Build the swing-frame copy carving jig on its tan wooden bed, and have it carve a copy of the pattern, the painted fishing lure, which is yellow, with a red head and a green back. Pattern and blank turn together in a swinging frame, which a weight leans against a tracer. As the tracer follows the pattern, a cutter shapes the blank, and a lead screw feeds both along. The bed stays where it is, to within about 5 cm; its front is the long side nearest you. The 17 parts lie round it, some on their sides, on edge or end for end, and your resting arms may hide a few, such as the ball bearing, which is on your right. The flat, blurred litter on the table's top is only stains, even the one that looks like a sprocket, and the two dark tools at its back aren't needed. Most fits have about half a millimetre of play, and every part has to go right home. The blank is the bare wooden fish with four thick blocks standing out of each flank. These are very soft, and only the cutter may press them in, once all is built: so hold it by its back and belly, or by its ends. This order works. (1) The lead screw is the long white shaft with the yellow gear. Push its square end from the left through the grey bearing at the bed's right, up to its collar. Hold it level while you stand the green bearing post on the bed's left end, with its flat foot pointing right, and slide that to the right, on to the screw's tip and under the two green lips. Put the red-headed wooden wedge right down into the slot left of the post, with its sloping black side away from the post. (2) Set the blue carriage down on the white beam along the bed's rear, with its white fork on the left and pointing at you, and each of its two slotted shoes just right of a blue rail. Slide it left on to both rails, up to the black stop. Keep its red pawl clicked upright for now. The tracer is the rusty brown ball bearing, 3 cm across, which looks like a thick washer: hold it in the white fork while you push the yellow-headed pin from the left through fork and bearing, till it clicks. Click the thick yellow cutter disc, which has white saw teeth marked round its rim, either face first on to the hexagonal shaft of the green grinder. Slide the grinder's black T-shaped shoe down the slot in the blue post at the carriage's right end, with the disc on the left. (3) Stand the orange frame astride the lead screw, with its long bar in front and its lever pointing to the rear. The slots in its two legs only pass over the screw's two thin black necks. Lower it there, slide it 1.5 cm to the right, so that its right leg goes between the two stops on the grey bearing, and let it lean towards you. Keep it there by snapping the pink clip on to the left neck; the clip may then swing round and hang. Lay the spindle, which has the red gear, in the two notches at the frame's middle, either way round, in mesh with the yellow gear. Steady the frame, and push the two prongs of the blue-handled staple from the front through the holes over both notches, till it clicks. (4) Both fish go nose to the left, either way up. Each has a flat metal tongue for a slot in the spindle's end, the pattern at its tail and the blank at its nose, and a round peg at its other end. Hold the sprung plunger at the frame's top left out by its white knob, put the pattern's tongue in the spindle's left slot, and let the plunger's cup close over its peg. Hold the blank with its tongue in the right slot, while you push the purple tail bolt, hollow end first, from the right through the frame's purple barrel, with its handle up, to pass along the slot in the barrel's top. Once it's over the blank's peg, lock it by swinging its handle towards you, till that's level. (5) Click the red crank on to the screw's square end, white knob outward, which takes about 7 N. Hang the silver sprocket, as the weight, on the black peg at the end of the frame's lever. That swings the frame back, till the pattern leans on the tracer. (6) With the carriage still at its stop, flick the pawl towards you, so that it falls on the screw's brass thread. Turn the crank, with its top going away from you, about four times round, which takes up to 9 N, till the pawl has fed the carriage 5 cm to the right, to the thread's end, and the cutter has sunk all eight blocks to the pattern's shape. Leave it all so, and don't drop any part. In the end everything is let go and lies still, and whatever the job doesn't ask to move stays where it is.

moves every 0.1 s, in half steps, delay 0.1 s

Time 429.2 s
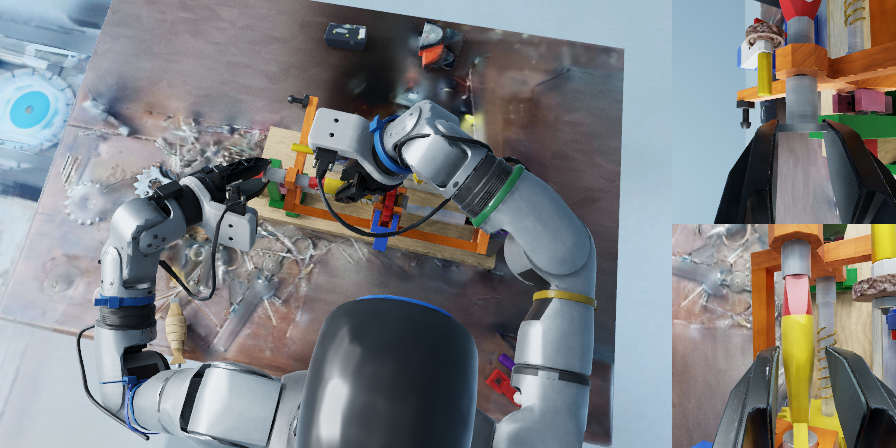C572 R502683320451587496521516596026e550641289 L479682325574539555490587452024e442682259

R489496496 L506494499
R488494498503494504500 L506494499
R487494496503494504500 L506494499
R487496496503494504500 L506494499
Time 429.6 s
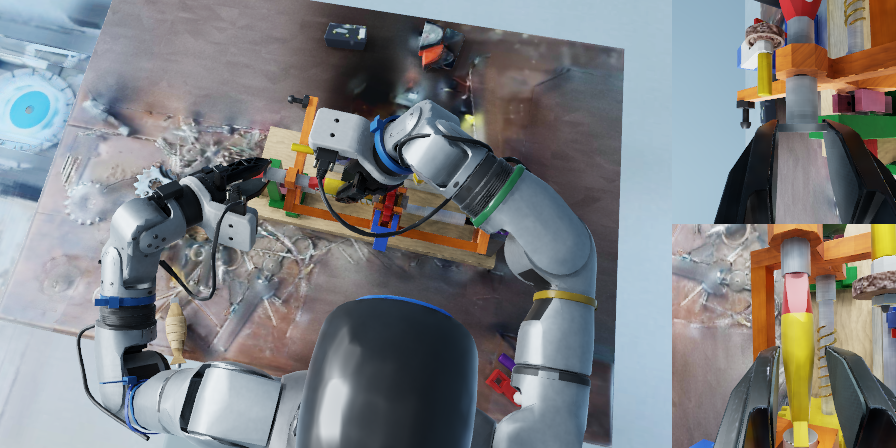C572 R502683320451587496521517596026e550641289 L479682325574539555490587452024e442682259

R487496496502494502500 L506494499
R490496498 L506494499
R490496498 L506494499
R488496498 L506494499
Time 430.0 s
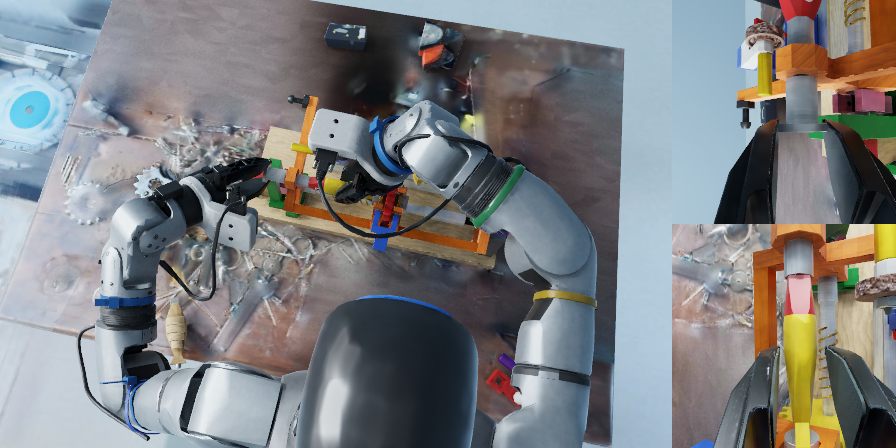C572 R502683319451587495520517597026e550641289 L479682325574539555490587452024e442682259

R490496498 L506494499
R490496498 L504494499
R490496498 L504496499
R490496498 L504494499
R496486499 L502496502502500500514
R502476500 L498496502500500500512
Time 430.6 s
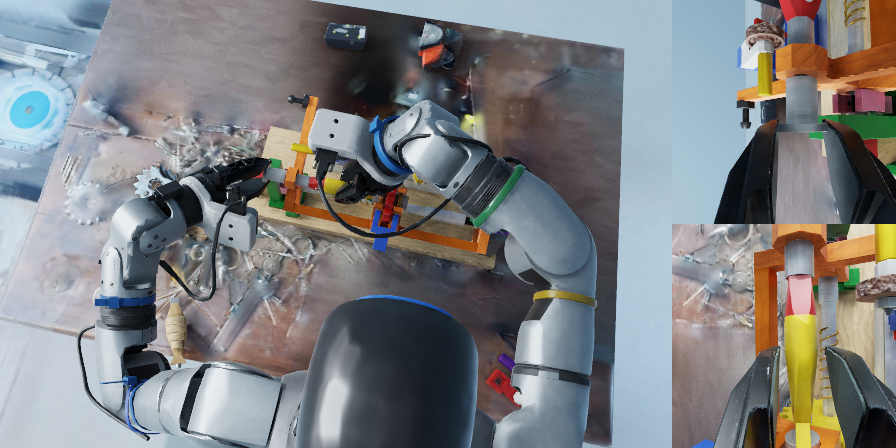C572 R502683319451587495520517596026e551640289 L479682325574539555490587452025e442682259

R508462499503496504500 L498498502500500500509
R512458498 L494502503
R514452498508500515500 L476494486
R512450496514502526500 L459484468
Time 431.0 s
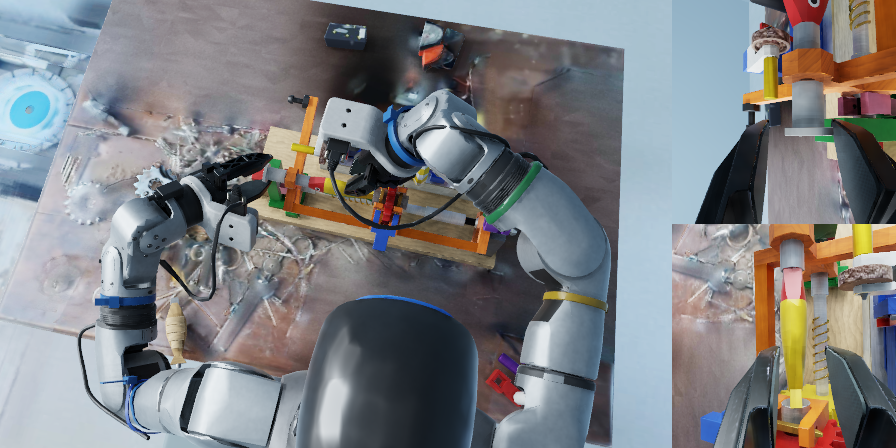C572 R505677320449586497521516596026e554638288 L479681325574538555490588453034e441682259

R505452493520502537500 L453478459503496510500
R497456490522502541500 L461472459511496519500
R497456490525502543500 L473494458520502527500
R498452490527502544500 L481514452525506531500
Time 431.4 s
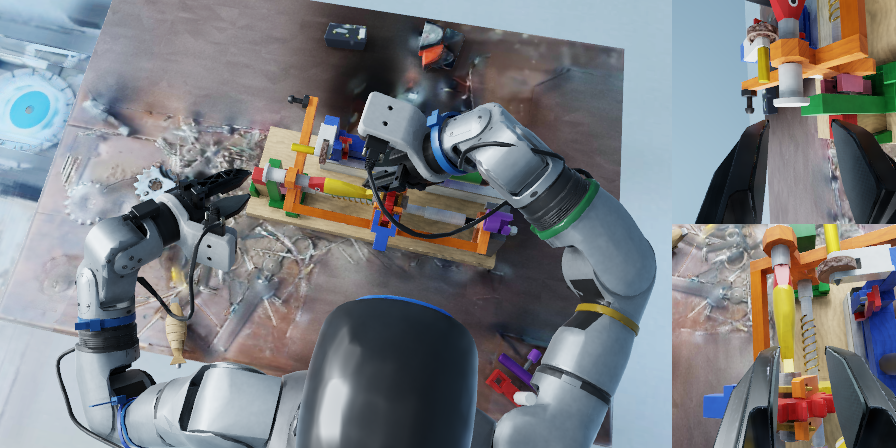C572 R511672320435576508526512596026e566642284 L473679318572540557485588455034e439680253

R513448490529500544500 L488532459515516532500
R525446490531500546500 L495536466503524534500
R543452491528500536500e554538445 L497532480490526530500
R553458492524498525500e545526449 L498530486484520525500
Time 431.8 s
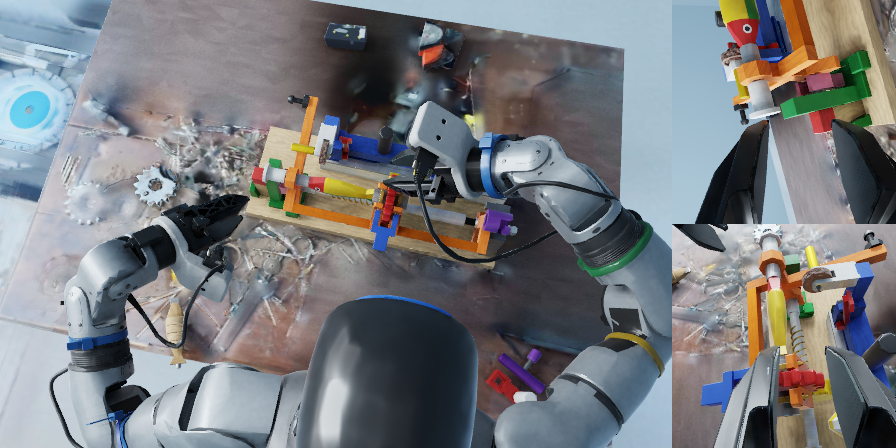C572 R518668319421558521530506595026e578649276 L472682311570548553465588467034e439680249

R562462497523498517500 L498524490481516519500
R540470500520498511500 L499516494486510512500
R541480502515496504500 L497514494485510510509
R549490503510496497500 L497514494484510513509
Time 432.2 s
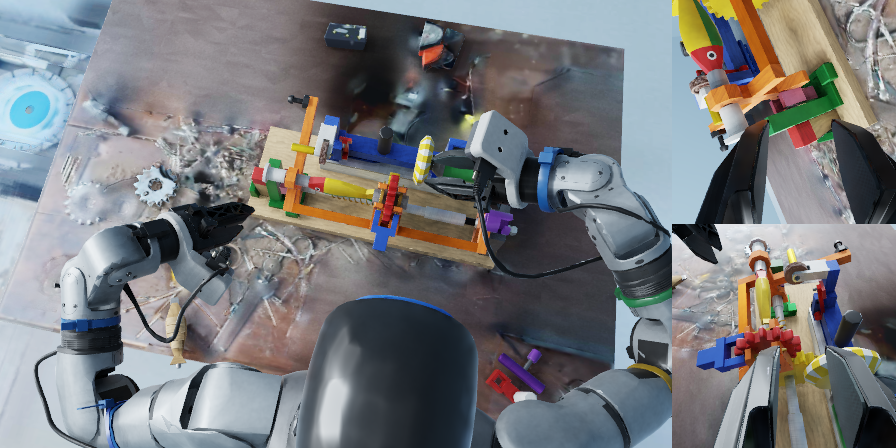C572 R528665319417549527531500595026e585652267 L472686309569559542452581465036e436675252

R574498507507502493500 L497514494482512517506
R549498505505500495500 L497512494486508512500
R550504507505500491500 L495510495486508512500
R555512506504500487500 L495510495484510515500
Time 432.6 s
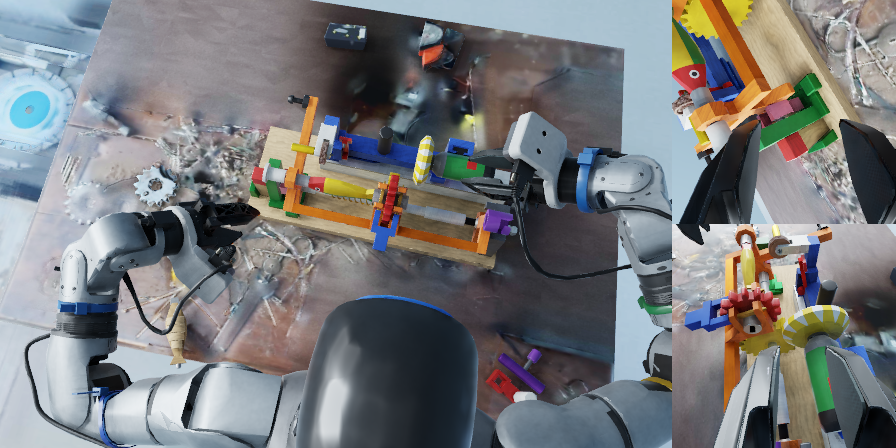C572 R539666319420553529533497595026e587650263 L473687308567567532443574464043e434671255

R574522509503502481500 L495510495480512517500
R552516506502500488500 L495510497484506513500e490460516
R549524503500498484500 L493510495484506513500e490456514
R553536500497498480500 L493510495484508515500
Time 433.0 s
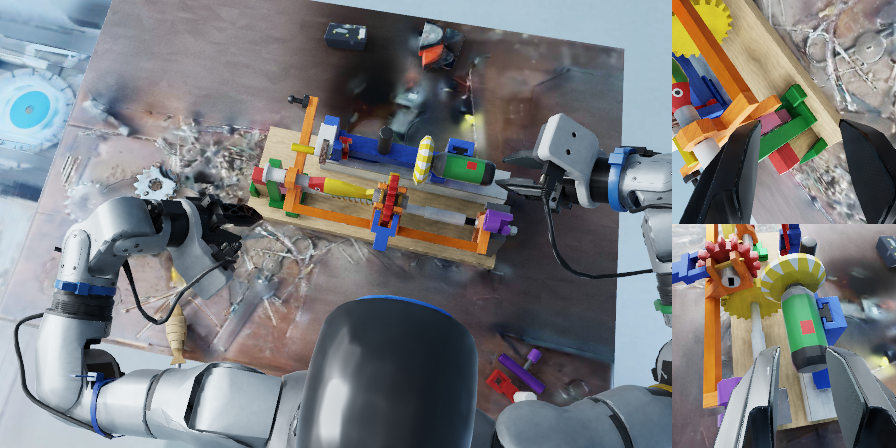C572 R550669320426560530534494594026e588649261 L473688307562575521434565463043e433665259

R567546500496498474500 L493510493482510517500
R544534499497498482500 L495508497486506512500
R533544489493492483500 L491510493484506515500
R525556478489486479500 L489512492482508517500
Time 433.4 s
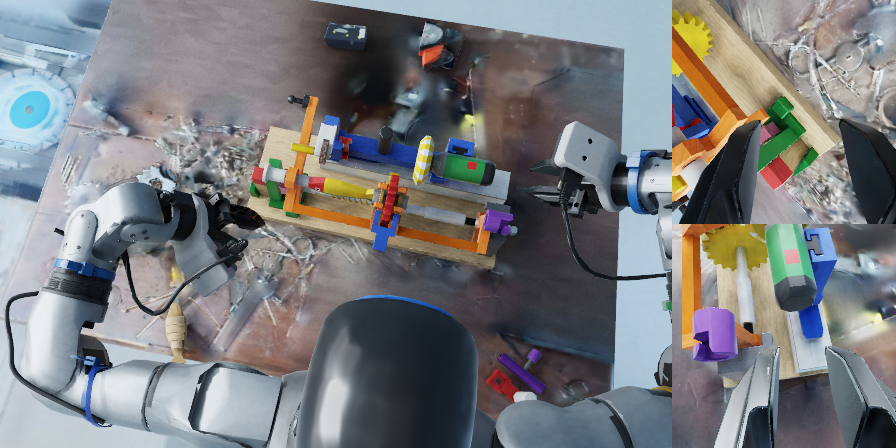C572 R560676320434570528533493594026e588649261 L473689306557581510426557464043e432659263

R525562476487486480500 L487510492481508519500
R507564467483480482500 L486514488479508521500e508458527
R494568458479476485500 L483516484475510524500e508468529
R486556462482476489500 L481516485477508522500
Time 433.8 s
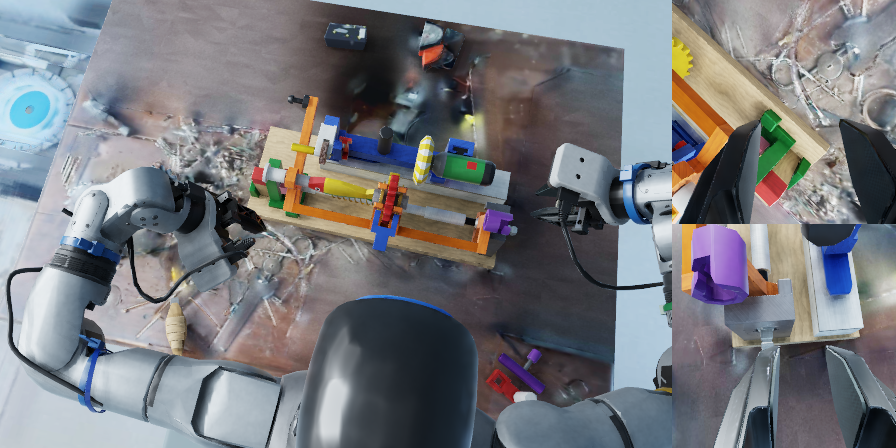C572 R564686315442579517526499597026e588650261 L472690304548588499417545467043e433654267

R486534476491482495500 L481520481473508524500
R488512490498490500500 L474524476472510529500
R490504498500494502500 L469522472473512533500
R488500500500494502500 L463522467471512535500
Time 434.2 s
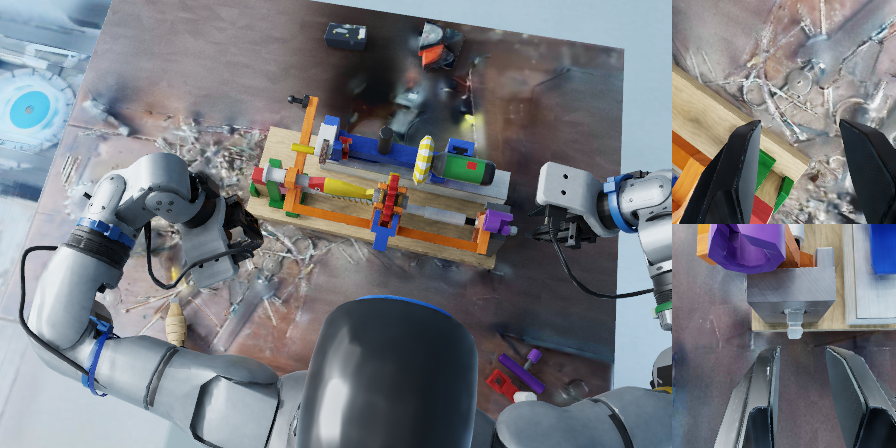C572 R563691311444583508520504598026e588651261 L471692301535592484409529471043e435653272

R490500500 L453526459469512537500
R490500500 L446534450467512537500
R490498502e499488504 L434544439467508537500
R490498502e499486504 L430542440471506537500
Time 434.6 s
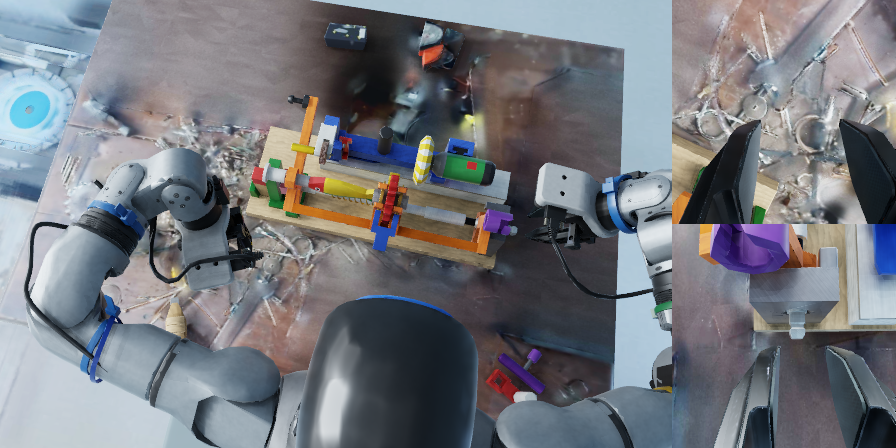C572 R563691311445583507519504598026e588651261 L465695296514594469402508479043e436648275

R490498500 L438534451478504530500
R490502500 L448524465487504522500
R490498502 L455520472493502517500
R490496503 L460516476496500515500
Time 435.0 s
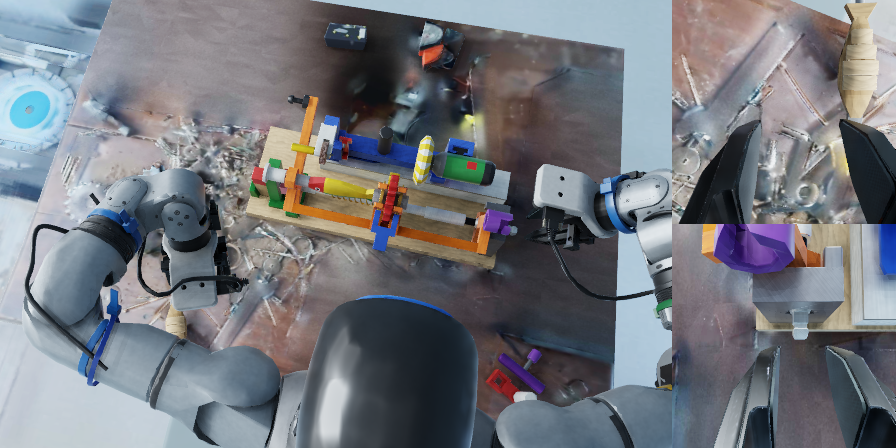C572 R563692311445583506518505598026e588649261 L456700287499590457402491484043e436646274

R490496503 L467512483498498512500
R492496501 L470510486498498510500
R490496502 L474508490498498510500
R490496503 L476506491499498508500
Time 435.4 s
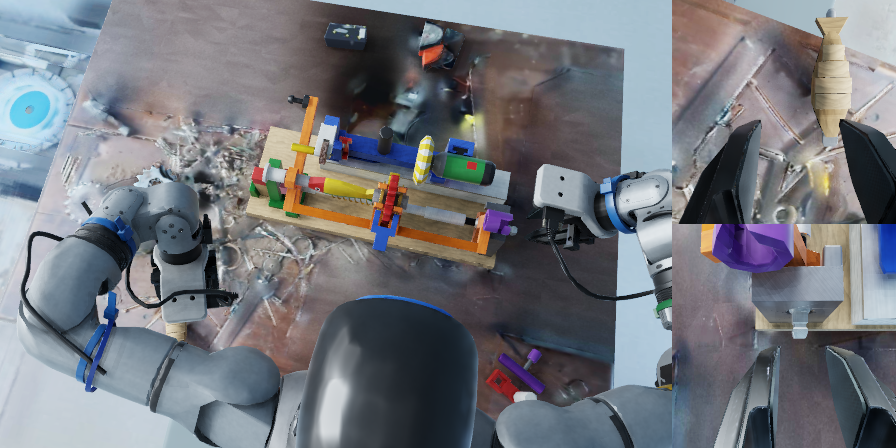C572 R563692311445583506518505598026e588649261 L452702284494589455402487486043e435646272

R490496503 L479506493499496508500
R492496501e498488502 L479506493499498508500
R490496502e498488502 L479506493499498508500
R490498502 L479504493499498508500
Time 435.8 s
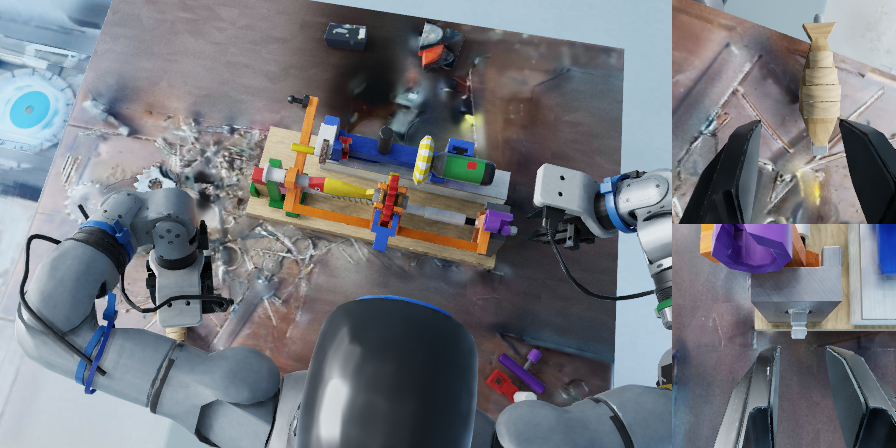C572 R563691311445583506518504598026e588649261 L450703283492589455402485487043e435646272

R490500502 L483504495499496508500
R490496503 L486502498499496506500
R490496503 L488502500501496506500
R490496502 L488500500501494506500
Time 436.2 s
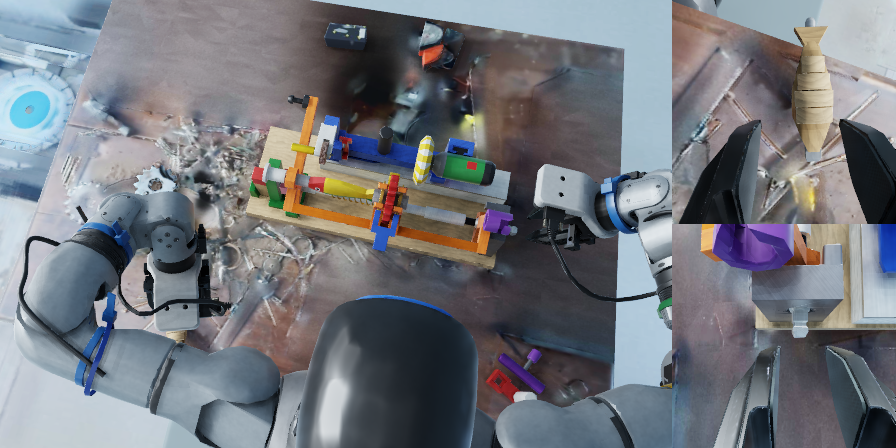C572 R563692311445583506518505598026e588648261 L449704282491589454402484488043e435645271

R490496502503496504500 L488500500501496506500
R488496502 L488500502501494506500
R490496503 L490500502501496504500
R490496503 L490500502501496504500
R490496502 L490500502501496504500
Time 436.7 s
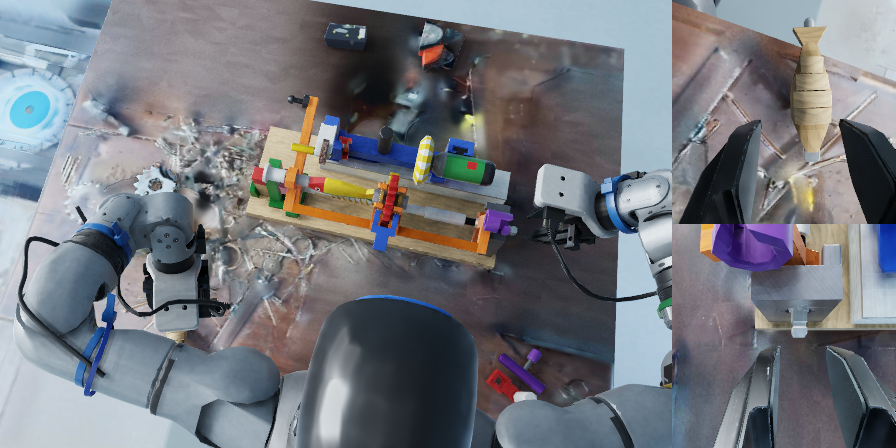C572 R563692311445583506518505598026e588648261 L449704282491589455402483488043e435645271

R490496502 L490500502501496506500
R490496502 L490500502501494506500
R490496503 L492500501501496504500
R490496502 L490500502
